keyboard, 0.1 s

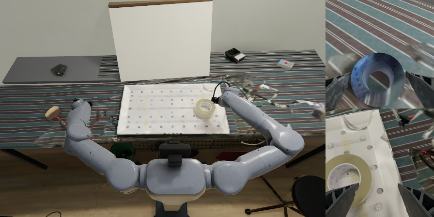R 344 980 655, 12 88 45, 96 0 -26, 53. L -600 1107 705, -38 79 48, 78 0 62, 77. Camera 1131, -2 84 54, 100 3 0

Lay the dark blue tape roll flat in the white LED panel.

L> a1 f2 w2
